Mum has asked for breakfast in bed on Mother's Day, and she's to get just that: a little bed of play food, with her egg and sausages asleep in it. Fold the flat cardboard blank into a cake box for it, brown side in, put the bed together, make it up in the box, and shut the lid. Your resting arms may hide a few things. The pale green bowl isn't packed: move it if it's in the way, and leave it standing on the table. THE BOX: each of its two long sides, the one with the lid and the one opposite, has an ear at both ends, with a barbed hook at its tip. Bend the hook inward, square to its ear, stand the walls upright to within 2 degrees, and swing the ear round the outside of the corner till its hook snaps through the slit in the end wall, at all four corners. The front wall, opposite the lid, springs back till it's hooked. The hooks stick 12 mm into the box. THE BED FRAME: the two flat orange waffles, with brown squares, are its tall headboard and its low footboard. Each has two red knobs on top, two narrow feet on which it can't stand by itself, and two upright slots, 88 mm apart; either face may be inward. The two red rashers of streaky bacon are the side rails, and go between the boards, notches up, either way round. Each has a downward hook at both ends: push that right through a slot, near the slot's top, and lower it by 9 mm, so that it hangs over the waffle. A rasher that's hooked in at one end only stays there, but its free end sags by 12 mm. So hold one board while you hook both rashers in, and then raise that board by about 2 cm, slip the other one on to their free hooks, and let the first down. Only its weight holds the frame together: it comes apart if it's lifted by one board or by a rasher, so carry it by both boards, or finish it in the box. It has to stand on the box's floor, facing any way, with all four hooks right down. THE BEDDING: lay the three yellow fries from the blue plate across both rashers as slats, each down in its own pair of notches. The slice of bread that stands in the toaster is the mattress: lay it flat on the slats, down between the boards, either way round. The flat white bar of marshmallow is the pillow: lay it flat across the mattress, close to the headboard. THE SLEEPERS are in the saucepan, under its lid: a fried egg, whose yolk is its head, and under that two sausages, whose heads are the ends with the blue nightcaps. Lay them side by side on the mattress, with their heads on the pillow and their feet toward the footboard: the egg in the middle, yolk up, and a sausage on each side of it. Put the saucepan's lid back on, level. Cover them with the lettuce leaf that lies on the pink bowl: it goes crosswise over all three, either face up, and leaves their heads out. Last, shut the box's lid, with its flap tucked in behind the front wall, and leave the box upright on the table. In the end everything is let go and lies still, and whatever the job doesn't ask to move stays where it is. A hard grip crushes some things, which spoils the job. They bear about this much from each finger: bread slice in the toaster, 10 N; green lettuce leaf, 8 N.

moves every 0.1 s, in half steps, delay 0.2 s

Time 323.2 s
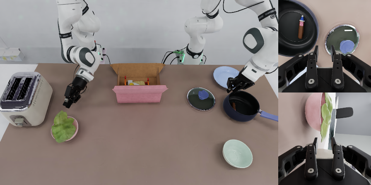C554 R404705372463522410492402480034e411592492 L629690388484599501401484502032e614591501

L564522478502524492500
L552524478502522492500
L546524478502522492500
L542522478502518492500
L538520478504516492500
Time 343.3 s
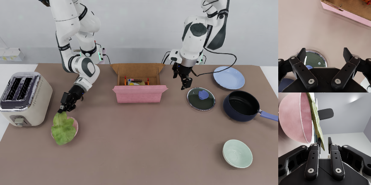C554 R402700358464496407497400506011e407598475 L563695403496600497462501592088e606590510

R496500498e512500498 L586506506500490498500
R496500498e512500500 L598508506500488498500
R496500500 L576506510498492500500
L578508508498492500500
R494500502 L580512508498490498500
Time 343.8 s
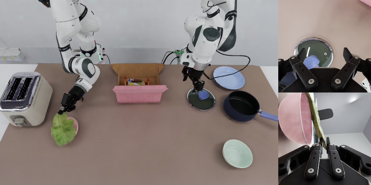C554 R402700358464495407497400506011e408599474 L576697401498600498456501590088e607590510

R494500502 L586514506498488498500
R494500502 L572514506498492500500
L560520506498492500500
L548524506498494500500
L540528504498494500500
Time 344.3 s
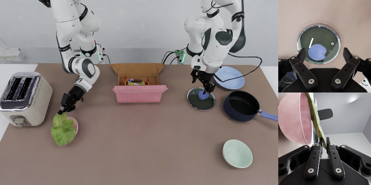C554 R402700358463495407497400507011e409599474 L590700400499600500449500586088e608590510

L536530500498494500500
L532528498496494500500
L528526498
L524522500496496500500
L524520500
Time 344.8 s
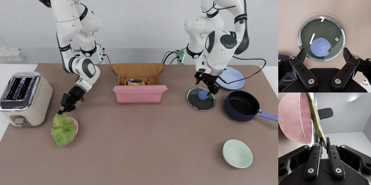C554 R402700358463495407497400507011e409599474 L595703400500600501447499584088e609590508

L524518500498496502500
L522518500
L518516500
L512512500
L510508502
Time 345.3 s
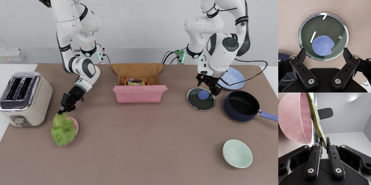C554 R402700358463495407497400507011e409599474 L599706400500600502445498583088e609590507

L508506502
L508506502
L508506504
L504502504
L502498504
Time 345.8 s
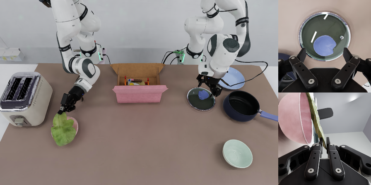C554 R402700358463495407497400507011e409599474 L600707399500600501445499583088e609590506

L498496504
L496494504
L496494504
L496494504
L496496504
L496498504
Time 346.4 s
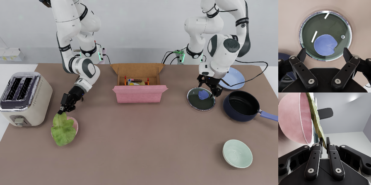C554 R402700358463495407497400507011e409599474 L600707399500600500445500583088e609590506

L496500502
hold
hold
hold
hold
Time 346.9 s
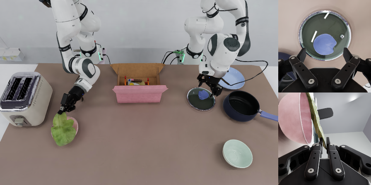C554 R401700358463495407497400507011e409599474 L600707400500600500445500583088e609590507

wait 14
R500498500500500500506
R500498500500500500506
R500498500500500500506
hold
hold
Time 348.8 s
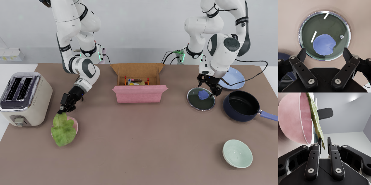C554 R402700358463495407497400507017e409599474 L600707400499600500445500583088e609590507

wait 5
R500500502500500500492
R500500502500500500492
R500500502500500500492
hold
hold
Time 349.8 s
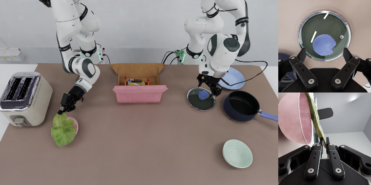C554 R402700358463495407497400507009e409599475 L600707400499600500445499583088e609590507

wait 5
R500496502500500498500
R500492502498500494500
R500488500498500492500
R500484500496498490500
R500488502496498490500
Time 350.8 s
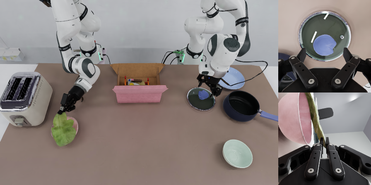C554 R401699358462495407496400506009e409598475 L600707400499600500445499583088e609590507

R500492502496498492500
R500498504498500494500
R502502504
R502502504
R502502504
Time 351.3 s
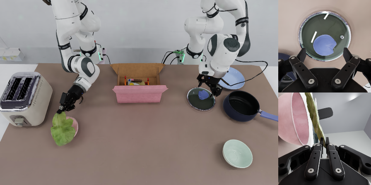C554 R401698357462495407494400507009e409597477 L600707399499600500445499583088e609590507

R502502504
R502502504
hold
hold
hold
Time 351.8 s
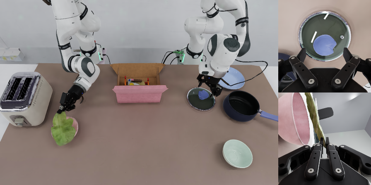C554 R402698358463496407492401508009e409597477 L600707399499600500445499583088e609590507

hold
hold
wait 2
R508476504500508502500 L502524502
R518456508500516502500 L502548502
R532438514500520506500 L502556502
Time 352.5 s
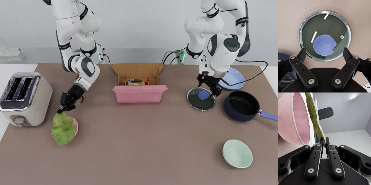C554 R401698358461496408491401508009e410597478 L600707400499600500445499583088e609590506

R546430516502520508500 L502558500
R558428522504520510500 L502542502
R564430526504520508500 L502524502
R558442522504516508500 L502512504
R560446528504516508500 L502504504
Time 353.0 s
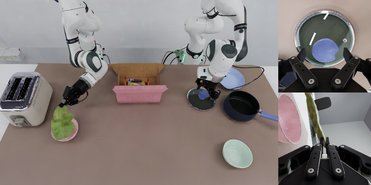C554 R406688363449496414493401509009e413594485 L600715399499600502445498583088e609591502

R560450534506516510500 L502502504
R558456532506516510500 L502502504
R564458538504516510500 L502502506
R568460542502516512500 L502502508
R564466540502514512500 L502498508
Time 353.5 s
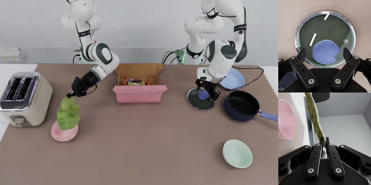C554 R417679372439496421497400507009e418592494 L600716399499600501445499583088e609591501

R568470544504514514500 L502496506
R568474548504514514500 L502494504
R564476546504514512500 L502494502
R568480548504514512500 L502496502500500498460
R570484550504514512500 L500498500500500498460
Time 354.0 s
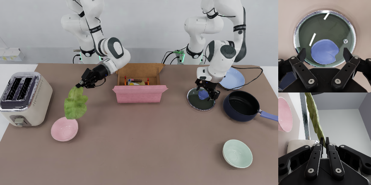C554 R427673383433492426503400507009e421592497 L600716400499600500445499583088e609591502

R568488544506514512500 L500500500500500498460
R572494546506514512500 L502480500500500498460
R574498548508514510500 L502460500500500498460
R570504542508514510500 L502446500500500498460
R574504542510514508500 L508420498500496498460
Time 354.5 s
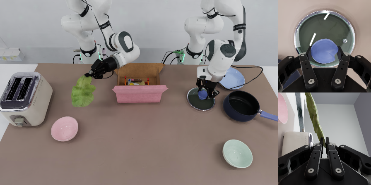C554 R437668396429487431510401508009e424592499 L599715400499600500445500583062e609590503

R574504542510514508500 L516402492500490498490
R574504542512514508500 L520392488500486496490
R578504542512514508500 L536394480500484496490
R582506544512514508500 L552402474500482494490
R582508542512514506500 L564412470500482494490
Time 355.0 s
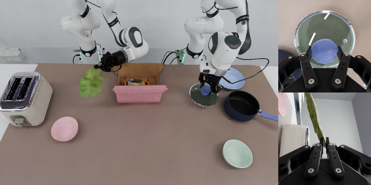C554 R448664408425484436516401506009e428593496 L601701400499600499441501580062e610590510

R588512538512510506500 L580436464502482496490
R590516534512508506500 L590454460504482500490
R592518532512508504500 L598468458506482502490
R594520532514508504500 L602478454506484502490
R596522530514508504500 L602486448506486500490
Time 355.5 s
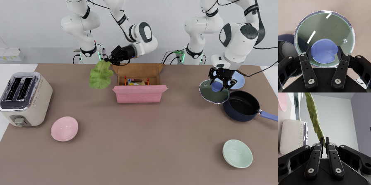C554 R461662418423484438518402503009e434596492 L614690396499600497431502572062e611590512

R596522528514508504500 L600490446506488500490
R598526524514506504500 L600490444506490498490
R598530522514504504500 L602488446506490498490
R600532520514504502500 L602486446506490498490
R602536516512502502500 L604498448506488498490
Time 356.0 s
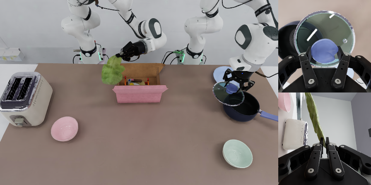C554 R476662425424486437519402499009e441601487 L631688390498600497423501564062e613590506

R606538514512500502500 L602510448508488498490
R604538510510500504500 L596520450508488498490
R608542506510500506500 L568518460508492498490
R612546502510498506500 L542510468506498498490
R604546498508498506500e584578480 L522502474
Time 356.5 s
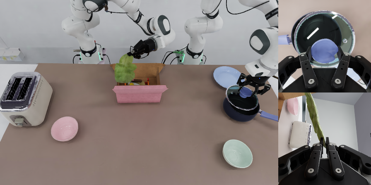C554 R491665431425491434517402495009e450607484 L647690385499600498417500556062e615591499

R598560494508500508500e584584484 L514494480
R590568492506500508500 L512492482
R584570492504500508500 L512492484
R564558490502502508500 L512494486
R544556488502502510500 L510498490
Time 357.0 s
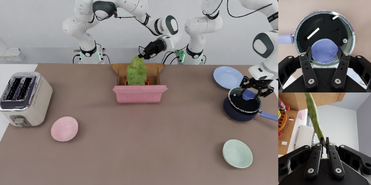C554 R504671433427495432516402490009e458614483 L649691383499600498417500556062e616592495

R530554486500504510500 L508502492
R524552484498502508500 L504504496
R522550486496502508500
R522546488496502506500
R522544488494500506500 L500496506
